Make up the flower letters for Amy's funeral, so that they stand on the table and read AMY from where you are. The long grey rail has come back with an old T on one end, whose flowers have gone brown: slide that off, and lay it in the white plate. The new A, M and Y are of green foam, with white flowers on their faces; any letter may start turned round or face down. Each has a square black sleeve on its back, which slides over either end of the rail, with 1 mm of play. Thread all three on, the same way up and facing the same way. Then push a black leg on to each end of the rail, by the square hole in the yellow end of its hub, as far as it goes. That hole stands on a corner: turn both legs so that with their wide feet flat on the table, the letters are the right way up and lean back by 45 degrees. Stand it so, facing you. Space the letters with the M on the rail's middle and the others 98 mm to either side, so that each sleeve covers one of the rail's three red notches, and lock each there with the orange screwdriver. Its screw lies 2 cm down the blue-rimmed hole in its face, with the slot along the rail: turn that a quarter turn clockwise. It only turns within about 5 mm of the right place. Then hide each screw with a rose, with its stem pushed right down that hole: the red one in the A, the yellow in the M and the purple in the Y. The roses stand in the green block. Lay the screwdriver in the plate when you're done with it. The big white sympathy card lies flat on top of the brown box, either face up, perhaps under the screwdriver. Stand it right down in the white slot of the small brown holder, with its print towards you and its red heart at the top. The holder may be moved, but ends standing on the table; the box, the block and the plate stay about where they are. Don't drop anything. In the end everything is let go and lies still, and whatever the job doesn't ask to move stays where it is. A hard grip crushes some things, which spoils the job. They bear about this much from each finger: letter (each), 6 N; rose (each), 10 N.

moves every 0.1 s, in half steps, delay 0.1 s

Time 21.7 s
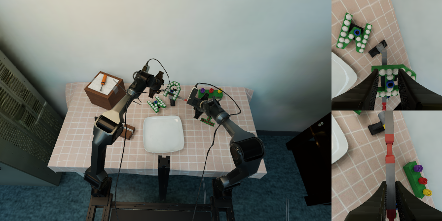C557 R549721398490579560538447576012 L498706414528586543544449574027

hold
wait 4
L508526512497502500500
L515552522494502500500
L520572531492502500500
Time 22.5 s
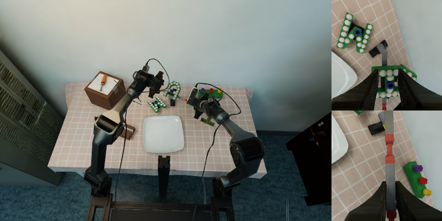C557 R549721398490579560538447576012 L498709415528587542543450575027

L521576535493502498500
L521560535
L521546532
L517528525
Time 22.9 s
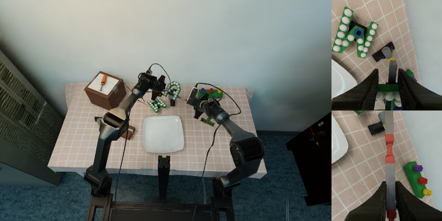C557 R549721398490579560538448576012 L501722420528589537543454578027

L515518519506502500500
L511508512
L508500509
L508496506504502499473
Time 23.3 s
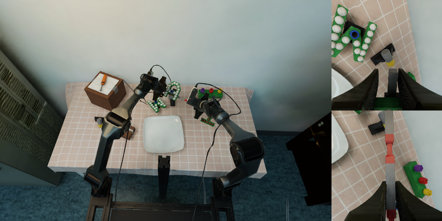C557 R549721398490580560538448576012 L502725421528589537543454578020

L508494506504502499473
L506496503504502499488
L504498502503502500489
L504498502503502500489
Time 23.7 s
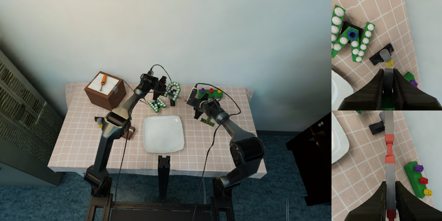C557 R549721398490580560538448576012 L502725422528588537544453577012

L504498502
L503498503
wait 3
R499498501501500501518
R500498500501500501518
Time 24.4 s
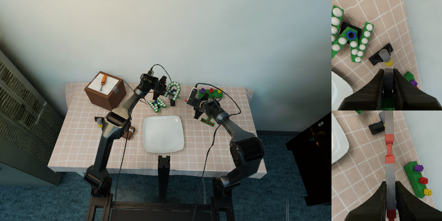C557 R549721398489579560539447576021 L502725422528588538544453576012

R500500500500500500513
R502502496 L501494499
R502504496 L501490499
R503506494 L501490499
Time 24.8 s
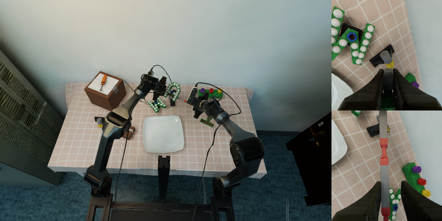C557 R549721399489578561539447575028 L502726422527589538545454577012

R503506494 L501490499
R502506496 L501490499
R502504496 L501490499
R505486482 L501490499
R506468468 L501492499
R508446449 L501496499
R511436438499496499500
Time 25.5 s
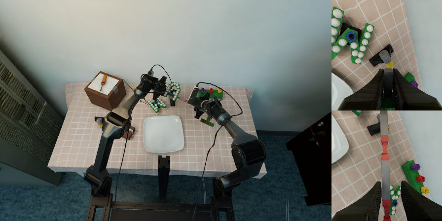C557 R551714394490578561539446575028 L502725422528588538545453576012

R512460413491472470505
R513488393486448443505
R523516392482428419509 L498516507503502500490
R537532401480418404507 L497530514
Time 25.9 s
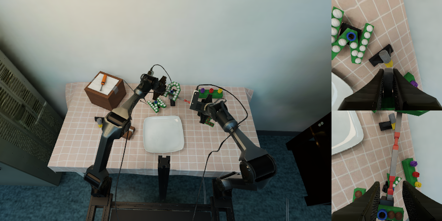C557 R552709380495583556509445583036 L502725422528588538544453576012

R538546441480416401506 L493550522507506502490
R535554476479414400500 L490564528508508503490
R524560511480416404500 L485570528508508503490
R516568532477418407500 L482568525507506505490
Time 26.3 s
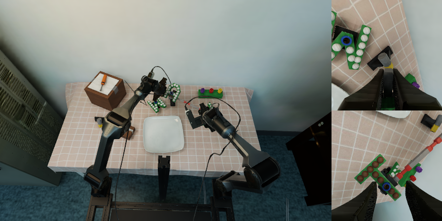C557 R558715375517585550438470573041 L502733425529586542548449572012

R508560533479434424500 L485546516504504504490
R506550527483446440500 L491526511
R504530516490468463500 L493516507
R502516509495482480500 L494514505
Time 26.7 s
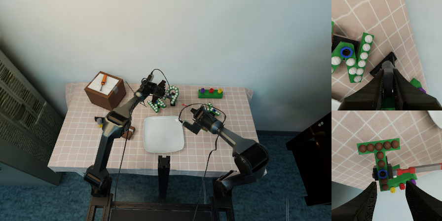C557 R558721379528582549416496554041 L501736426529586542549449570012

R501512501496492490500 L494514505
R500512500496496493500 L494514505
R500512500496496493500 L493512504
R500512500497496494500 L494510503
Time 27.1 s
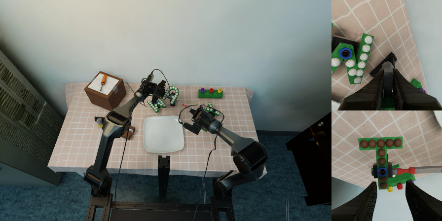C557 R558722380529582550415498553041 L501737427529586542550449570012

R503508500496496496500 L499506501
R501506499 L500502500
R501504499
hold
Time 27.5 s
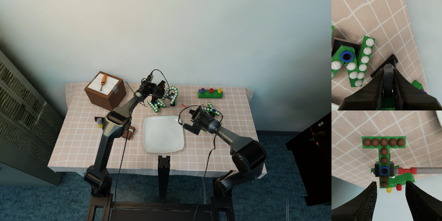C557 R558722380530582549414501551041 L500738427529586542550449570012

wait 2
R511514503506504497500
R521526508512506492500
R525536515513506494500
R520536525513502496500
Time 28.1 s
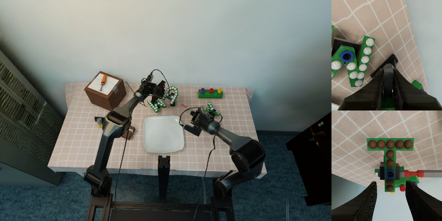C557 R562726380535579550416504553041 L500738427529586542550449570012

R513530529510500499500
R511526527507500502500
R507520523506500503492
R505516517503500503492
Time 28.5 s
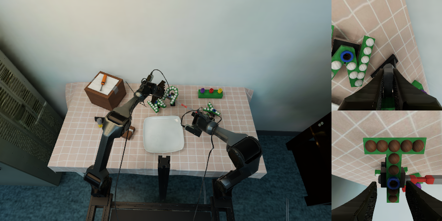C557 R564731383536577553416503554038 L500738427529586542550449570012

R502508511
R500504508
R498500507503498503484
R497498506503498503484
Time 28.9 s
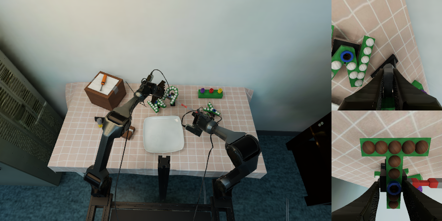C557 R564732384536577552415503553026 L500738427529586542550449570012

R498498504504500502493
hold
hold
hold
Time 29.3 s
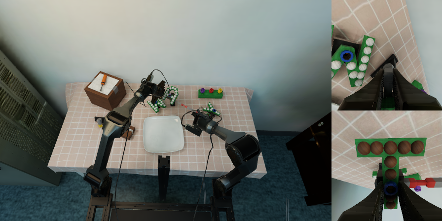C557 R564732385535577554415501553020 L500738427529586542550449570012

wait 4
R507500496499502499500
R517500489
R529500482
R544500474
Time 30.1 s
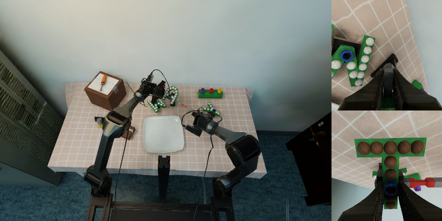C557 R565733384533577554415500553020 L501738426529586542550449570012

R552500468497504497500 L496500504
R560500464497504494500 L490500507
R557498467497504494500 L488500508
R549496471 L491500505
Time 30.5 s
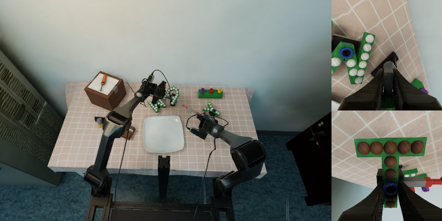C557 R574733378537577552417503555020 L500738427529586542549449571012

R529496484
R510494496 L506500497
R500492503 L510500496
R498490504 L510500496
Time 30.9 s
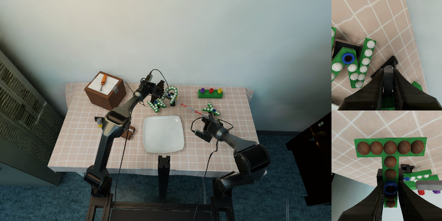C557 R577734376538577551417504556020 L499738428528586542548449571012

R498490504 L507500496
R498492504 L506500497
R498494504 L506500497
R498496504 L504500499
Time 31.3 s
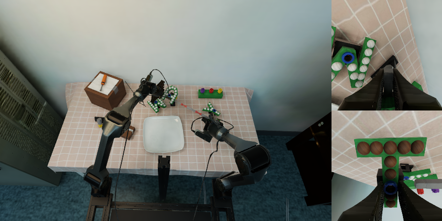C557 R577733376537577552417503555020 L500738427529586542549449571012

R500496503
R499496501
hold
hold
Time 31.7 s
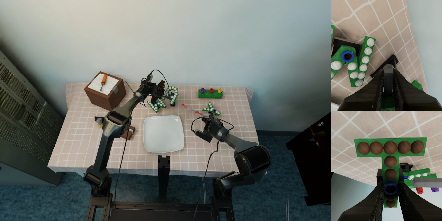C557 R577733376537577552416503555020 L500738427529586542549449571012

hold
R513492494501502501500
R526484487503506503500
R508444490502522514500
R480410493500538527500
R428414490496554549500
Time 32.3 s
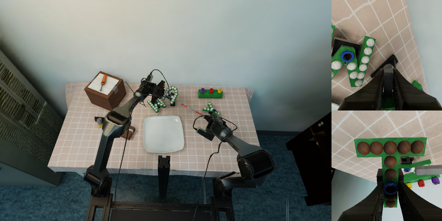C557 R577721378536578551424492565020 L500738427529586542549449571012

R385434478491562568500
R353482472485570576500
R337520470481578577500
R332546464474582570500
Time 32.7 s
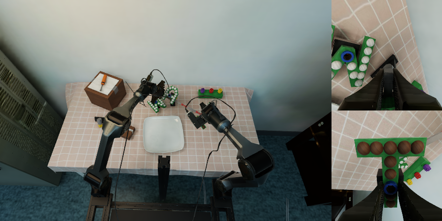C557 R558715375521589540455472585020 L500738427529586542549449571012

R332552458470582565500
R354578444464576549500
R373602432459570538500
R406624426457558521500
